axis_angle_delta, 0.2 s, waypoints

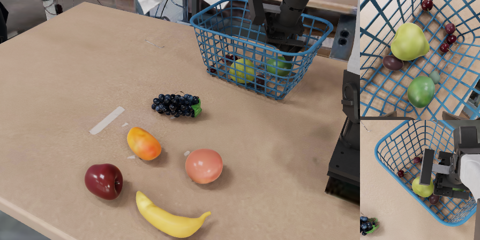R 240 -314 106, 30 -12 -95, 49 -83 26, 74. Camera 20 642 605, 40 -67 -63, -86 -50 -1

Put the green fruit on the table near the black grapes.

position: 1.0 -0.8 -2.5; rotation: -0.41 0.52 0.75 5.4; gripper: 7.3
